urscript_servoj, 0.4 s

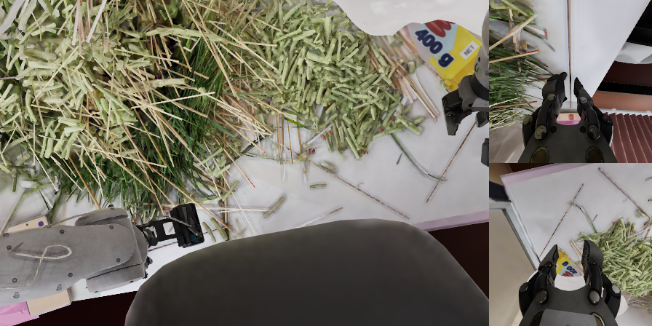R joints 39 -51 -79 -88 -125 -14 -52, 349 -379 124, -26 3 -97, 11 99 0, 45. L joints 13 -43 30 -117 38 2 -57, 221 189 20, 0 0 -100, -99 -15 0, 12. Camera 185 10 1033, 16 -2 -99, -15 -99 0
servoj([0.6863, -0.8977, -1.3843, -1.5346, -2.1731, -0.2381, -0.8995]) # right
rq_move(160) # right
servoj([0.2277, -0.7503, 0.5215, -2.0354, 0.6599, 0.0422, -0.9988]) # left
rq_move(230) # left

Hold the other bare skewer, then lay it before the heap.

rq_move(161) # right
servoj([0.2077, -0.7375, 0.5090, -2.0713, 0.6428, 0.0434, -1.0287]) # left
rq_move(224) # left
